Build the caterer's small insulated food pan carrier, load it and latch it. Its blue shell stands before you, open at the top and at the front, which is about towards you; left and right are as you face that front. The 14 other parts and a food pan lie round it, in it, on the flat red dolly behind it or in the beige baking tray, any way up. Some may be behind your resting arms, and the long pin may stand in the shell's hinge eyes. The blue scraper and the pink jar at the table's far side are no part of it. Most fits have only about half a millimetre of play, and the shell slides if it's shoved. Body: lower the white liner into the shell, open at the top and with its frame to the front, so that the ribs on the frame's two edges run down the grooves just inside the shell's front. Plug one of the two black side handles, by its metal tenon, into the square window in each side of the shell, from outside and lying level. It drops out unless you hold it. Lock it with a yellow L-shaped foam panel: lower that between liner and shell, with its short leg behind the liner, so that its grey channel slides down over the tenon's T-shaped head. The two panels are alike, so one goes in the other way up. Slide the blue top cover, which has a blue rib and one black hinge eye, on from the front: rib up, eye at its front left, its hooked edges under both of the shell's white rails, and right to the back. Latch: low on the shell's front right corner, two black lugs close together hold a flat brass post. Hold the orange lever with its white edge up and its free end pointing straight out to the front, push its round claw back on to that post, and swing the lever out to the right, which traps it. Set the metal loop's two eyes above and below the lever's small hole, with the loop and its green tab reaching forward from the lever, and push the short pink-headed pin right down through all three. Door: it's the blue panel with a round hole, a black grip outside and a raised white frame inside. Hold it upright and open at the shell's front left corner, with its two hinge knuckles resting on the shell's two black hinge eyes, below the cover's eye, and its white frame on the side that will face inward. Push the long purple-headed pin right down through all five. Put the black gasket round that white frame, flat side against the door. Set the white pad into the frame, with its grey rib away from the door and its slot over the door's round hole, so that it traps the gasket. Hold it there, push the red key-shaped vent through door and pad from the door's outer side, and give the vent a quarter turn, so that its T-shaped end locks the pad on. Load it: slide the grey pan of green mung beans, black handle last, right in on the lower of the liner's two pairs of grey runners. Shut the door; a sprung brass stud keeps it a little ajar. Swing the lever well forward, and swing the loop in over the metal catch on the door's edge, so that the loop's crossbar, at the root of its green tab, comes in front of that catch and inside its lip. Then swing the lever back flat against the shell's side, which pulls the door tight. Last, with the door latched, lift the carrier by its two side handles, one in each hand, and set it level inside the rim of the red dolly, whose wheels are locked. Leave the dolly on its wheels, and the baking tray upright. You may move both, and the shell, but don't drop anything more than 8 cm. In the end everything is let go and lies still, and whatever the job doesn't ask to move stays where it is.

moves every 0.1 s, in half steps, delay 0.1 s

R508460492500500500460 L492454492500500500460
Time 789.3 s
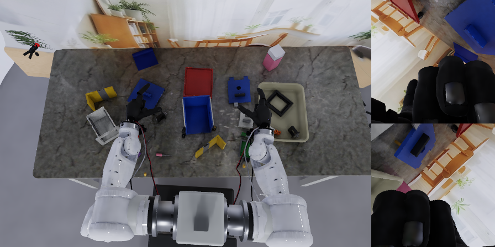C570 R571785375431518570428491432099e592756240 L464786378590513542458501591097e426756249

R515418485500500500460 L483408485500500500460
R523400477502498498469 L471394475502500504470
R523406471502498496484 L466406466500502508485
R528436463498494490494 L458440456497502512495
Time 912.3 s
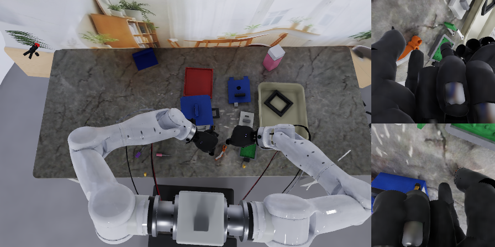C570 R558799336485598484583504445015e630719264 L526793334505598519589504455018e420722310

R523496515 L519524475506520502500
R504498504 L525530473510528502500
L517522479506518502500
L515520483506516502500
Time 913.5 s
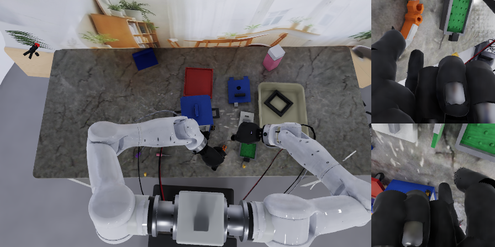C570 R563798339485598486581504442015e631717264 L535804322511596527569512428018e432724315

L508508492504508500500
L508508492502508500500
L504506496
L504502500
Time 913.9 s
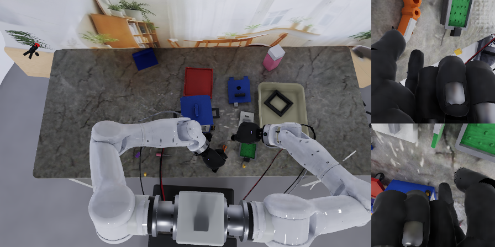C570 R563798339485598486581504442015e631717264 L537806320513595528565514425018e435725315

hold
hold
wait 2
L500516496502506500493
L498530494502510500493
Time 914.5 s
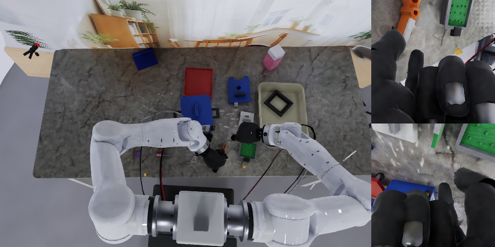C570 R563798339485598486581504442015e631717264 L537806320513595529564514424017e435725316

L496526494500508500500
L498524496
L500522496
L500522496498502500500
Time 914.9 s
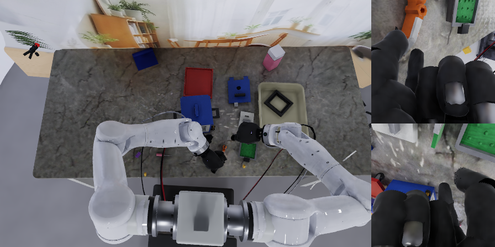C570 R563798339485598486581504442015e631717264 L537811320515595529560515422014e438726316

L500514496
L500514498
L502516498
L502518498
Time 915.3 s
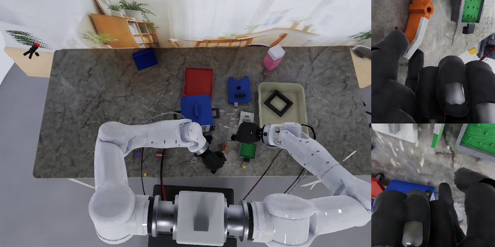C570 R563798339485598486581504442015e631717264 L537814320515595528560514421014e439727315

L500514498
L500508498
L500504498
L500502496
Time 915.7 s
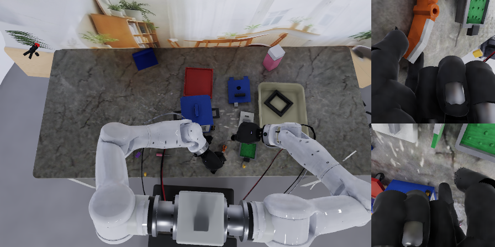C570 R563798339485598486581504442015e631717264 L537816320515595528560514421014e440728315

L500502496
L500502496
hold
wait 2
L500500500500500500487
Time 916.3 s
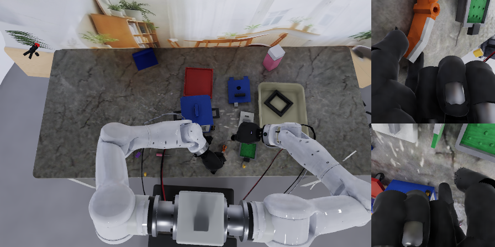C570 R563798339485598486581504442015e631717264 L537816320515595528560514421014e440728315

L500500500500500500487
hold
hold
hold
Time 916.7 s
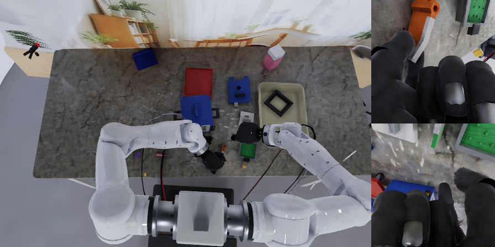C570 R563798339485598486581504442015e631717263 L537816320515595528560514421005e440728315

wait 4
R527496513502504502500 L500482500
R555492523504510502500 L500464502
R572492531504514500500 L502450508
R541494516502508500500 L502466508
R541494516502506500500 L500476508502496500498
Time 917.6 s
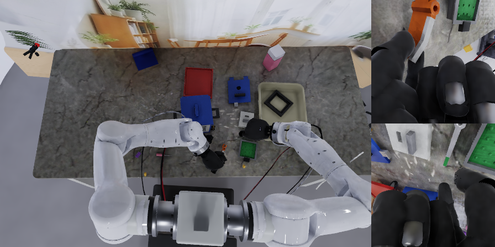C570 R572797343483598489577507437015e632714262 L537810320515595528559514421005e438726316

R553490523504508502500 L498478508500494502498
R572490531504512500500 L500472508500494500498
R543492520504508500500 L500480508
R541492520504508502500 L499492512500488500498
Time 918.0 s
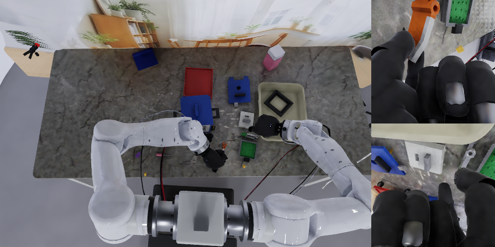C570 R582795347482598493573508432015e633713262 L537806320514595528562514423005e436724316

R551490524504510502500 L499498518500480500498
R561490527502512500500 L499500514498480500498
R541490520502508502500 L498500508498486500498
R518494509 L497502514500478500498
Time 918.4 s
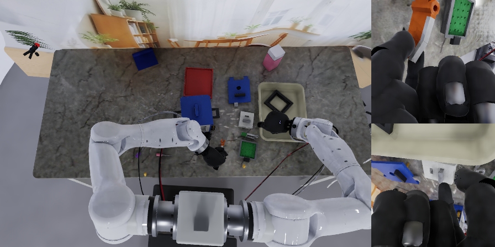C570 R592793351480598496568511428015e633712261 L536806323510595530570514430005e433725315

R504498502 L497506520500468500498
L495508520498468500498
L497506520498470500498
L497504514498480500498
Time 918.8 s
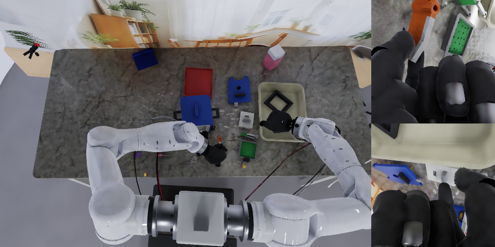C570 R594793352480598496568511427015e633711261 L536807327503595531583515447005e431728312

L498502510498484500498
L499502514498482500498
L499502512498482500498
L496504510500486500498
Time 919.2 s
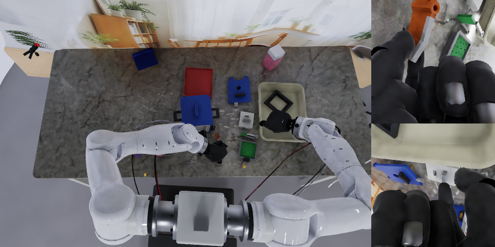C570 R594793352480598496568511427015e633711261 L535808330499595531590514458005e429731309

L496504510500482500498
L499504514498474500498
L500502508498480500498
L500500502498492500498
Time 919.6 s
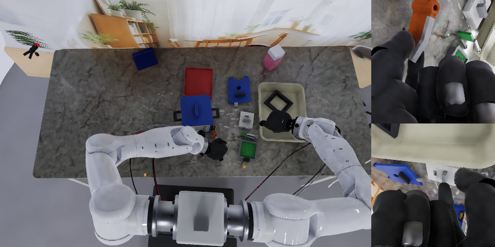C570 R594793352480598496568511427015e633711261 L535809333494595530595515472005e429734307

hold
hold
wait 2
L498500502500502494498
L498500504499504488498
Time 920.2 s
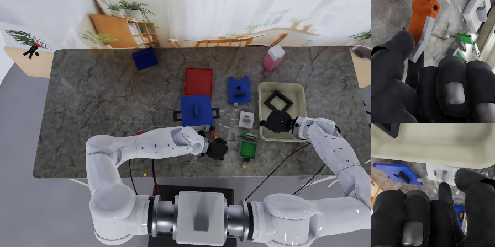C570 R594793352480598496568511427015e633711261 L535809333495595529595514473005e429734306

L494502508499506488498
L494504506497506488498
L496502510500504494498
L497502512
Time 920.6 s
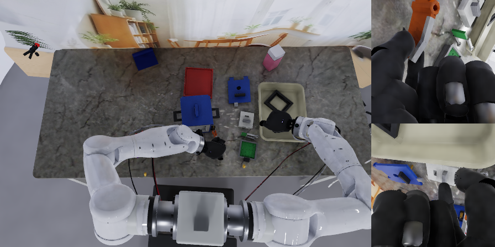C570 R594793352480598496568511427015e633711261 L535809333504596528595505469005e427734306

L500498510
L500498510
L501498512
L501498512
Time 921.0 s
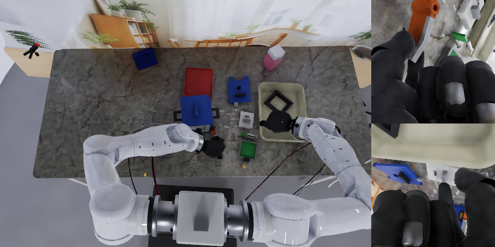C570 R594793352480598496568511427015e633711261 L534809335504596528595505469005e427733306

L502498508
L502498506
L502498504
L500498504
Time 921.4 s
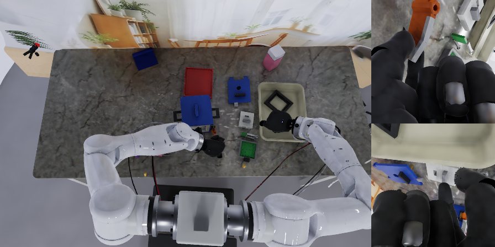C570 R594793352480598496568511427015e633711261 L535809336504596528595505469005e427733306

L500498504
L500498504
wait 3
L500498504
L500500508
L500500510
L498500510
L498500510
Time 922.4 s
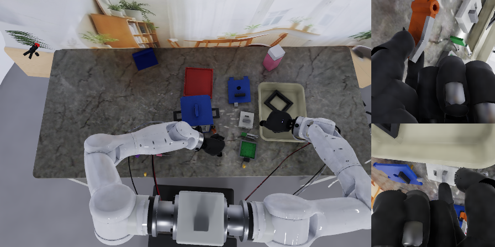C570 R594793352480598496568511427015e633711261 L535809337504596528595505468005e428733307

L499500512
L498500506
hold
hold
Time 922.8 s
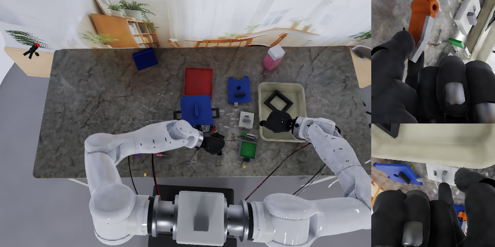C570 R594793352480598496568511427015e633711261 L535809339505596529595505468005e428733307

hold
L508500502498484500498
L516502501498470500498
L520502499498466500498
L520502497498466500498
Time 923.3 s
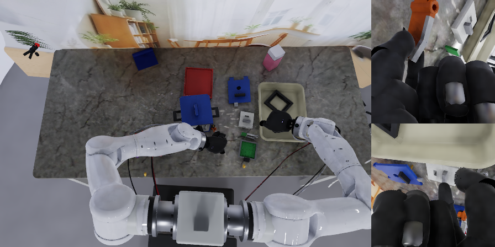C570 R594793352480598496568511427015e633711261 L537808340500596529598505482005e429736305

L520502499498466500498
L520502499498466498498
L520502501498466498498
L520502501498466500498
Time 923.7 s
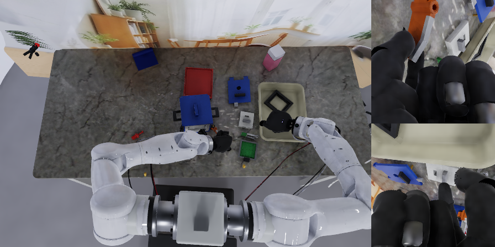C570 R594793352480598496568511427015e633711261 L540808341493596528600505508005e433742301

L518502503498466500498
L518502505498468498498
L518504507498468498498
L518504507498466498498
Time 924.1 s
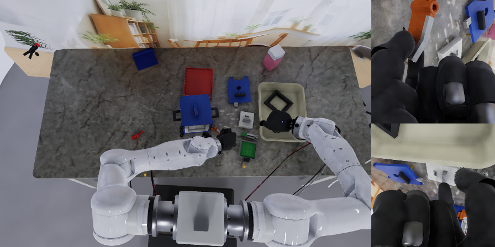C570 R594793352480598496568511427015e633711261 L544808343486596525595505532005e440747297

L516504507498466500498
L516504509498466500498
L516502509498466498498
L514504509498466498498
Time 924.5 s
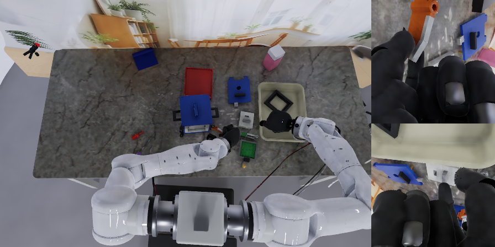C570 R594793352480598496568511427015e633711261 L547808347481596521583505555005e450751293

L513504511498466500498
L513504511498466500498
L511504512500470500498
L510504508498474500498
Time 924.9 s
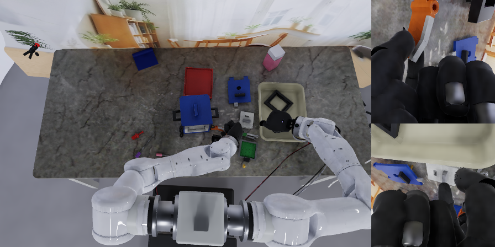C570 R594793352480598496568511427015e633711261 L548808350476596516567504574005e461753291

L508502506498480500498
L508502506498480498498
L508502508500478498498
L506504506500478500498
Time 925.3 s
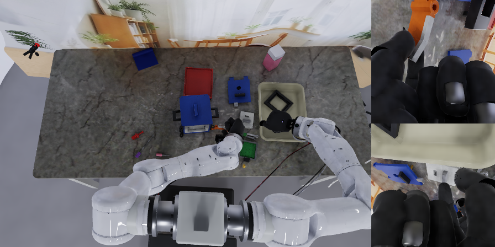C570 R594793352480598496568511427015e633711261 L549808353474596511553504585005e469752290

L506504500498488500498
L506502496
L506502494
L504502494
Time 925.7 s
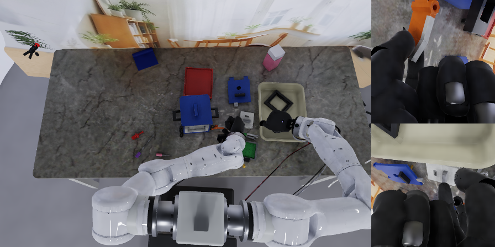C570 R594793352480598496568511427015e633711261 L550809354473596509546505588005e473751289

L504502494
L504502494
L504502494
L504500496
L504500496
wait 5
L500500500500500500515
L500500500500500500515
L500500502500500500507
L494502504
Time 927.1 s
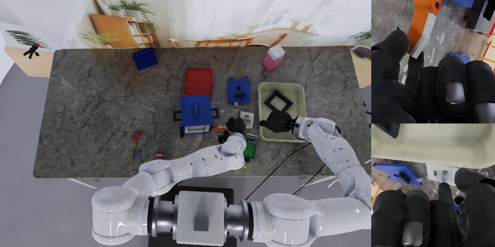C570 R594793352480598496568511427015e633711261 L551809353474596509547505588012e474751289

L494502504
L494500504
L494500504
L496500504
hold
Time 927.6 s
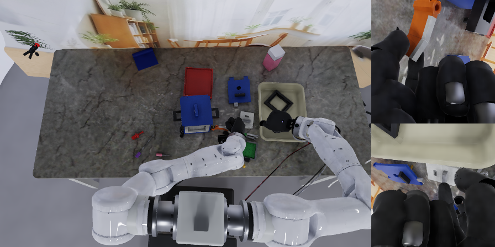C570 R594793352480598496568511427015e633711261 L550809353474596508547505588013e473751289

hold
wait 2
R479502523508510498505 L496480504500500500513
R460504546514522497505 L490460506500502500513
R457502528510516502500 L496464506502502498506
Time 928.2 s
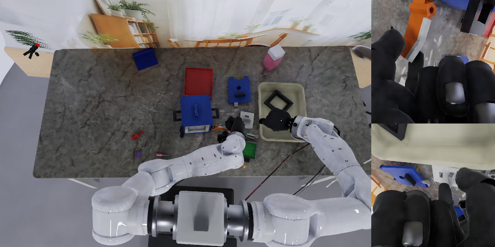C570 R592793356481598502563513424018e633712261 L549806354473596508547506588021e472751289

R463504522506518502500 L494464506
R464506534508528502500 L490454506
R457504528506524504500 L471462489500496496500
R465504516502518502500 L454480466500492492500
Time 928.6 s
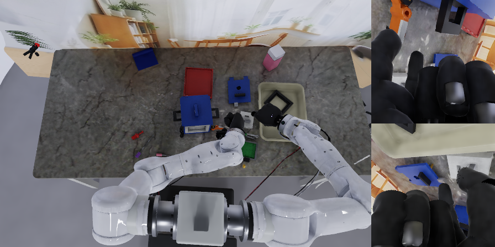C570 R585794363482598511549519415019e632716262 L547798355474596509547505588024e468752291

R473502513500518502500 L446494453498490490500
R480500507500512502500 L468496467498494492500
R482502503498512504500 L468494467498496492500
R482504503496520504500 L454490460498492492500
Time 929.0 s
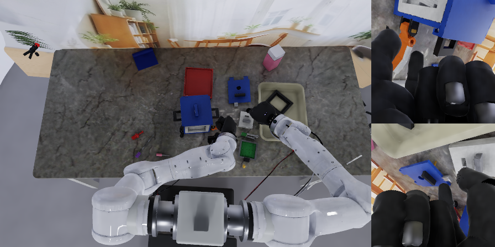C570 R581795366483598514538519410019e630719262 L538796348479597507542503591024e458755287

R476506501496522504500 L444492451498490490500
R482504499498512504500 L468496467498496492500
R484504495496512504500 L466496468498496494500
R486506495492520504500 L454492460498492492500
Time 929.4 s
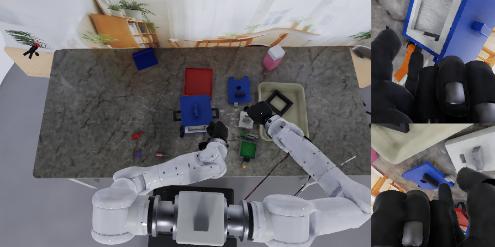C570 R579796366482597514525518405019e629721262 L529794341483598505538502593024e449757283

R476506493492520504500 L444492451498492490500
R484504495496510502500 L466496468498496494500
R483504489494510504500 L466496468498494494500
R487508485490516506500 L454492460500492490500e456502452
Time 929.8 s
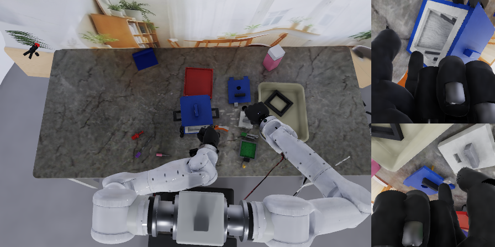C570 R576797365482598512513514402019e628723262 L520793335488599504533501594024e440757277

R479510483490518506500 L444492453498490490500e443498443
R487506489494510502500 L466498466496494494500
R481506485492510504500 L463506478498494492500
R483510477486518507500 L443512481497490488500
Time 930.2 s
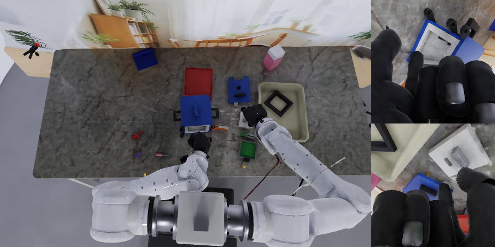C570 R574798363481598508502509400019e627725262 L511791328493600503528499596024e431756270

R477510475486518507500 L437518477496490490500
R479510475488514507500 L439522485498490490500
R477510471486514507500 L435528491498490490500
R478510469484514507500 L430532495498488490500
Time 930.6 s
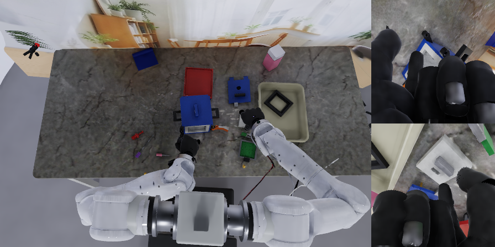C570 R571801358477597501489499401019e626727262 L499795326502600501521499598024e419752264

R483504481492508504500 L458518496498492494500
R485506481492508504500 L458520496498494496500
R483510471486514505500 L446526497498492490500
R478510469486514505500 L434530495498488492500e456464468
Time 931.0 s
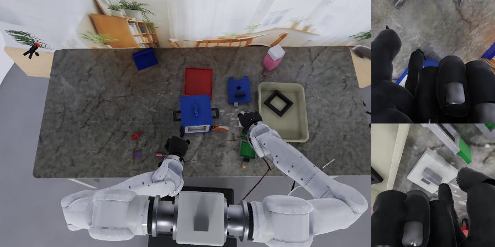C570 R568802353474596495480490402019e625729262 L489800326508600500516499599024e410746260

R483506481492508504500 L454520496498492496500e475478475
R490504490 L464518494498494496500
R496502494 L466516498500494494500
R498500496 L466518496498494496500
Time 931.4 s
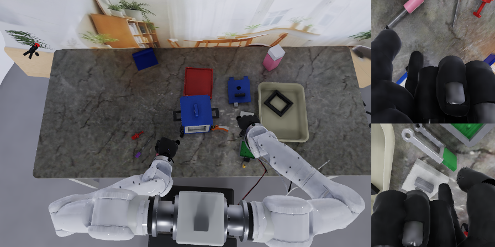C570 R566803350472596492476485404019e624730262 L480803326513599500510499599024e404741256

L472514497498496496500
L478512497
L480510497500496498500
L484508497
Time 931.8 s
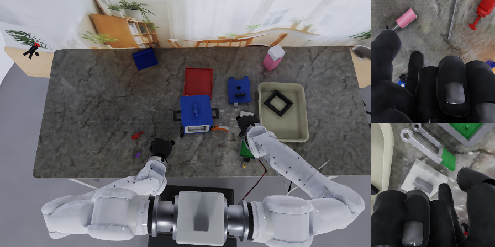C570 R566803350472596492476485404019e624730262 L475806326515599500508499600024e400737255

L486508497498496498500
L486508497
L486508497500498498500e497496482
L490506496e499500482
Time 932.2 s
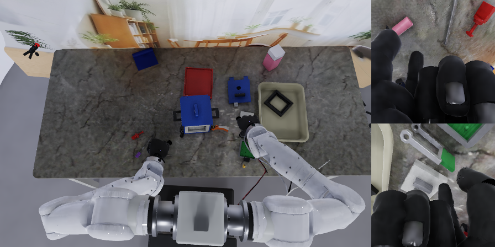C570 R566803350472596492476485404019e624730262 L472807326517599500506499600024e399736254

L496506492
L502504496
L502502496
hold
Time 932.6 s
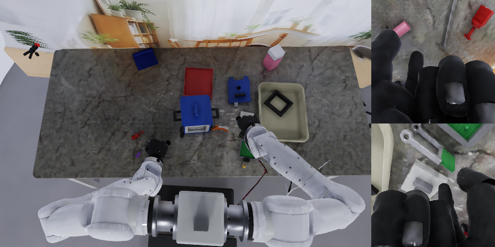C570 R566803350472596492476485404019e624730262 L471808325517599500505499600024e399736252

hold
hold
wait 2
R502516498500500500490 L502516502498500500491
R504528498500500500490 L502528502498502500491
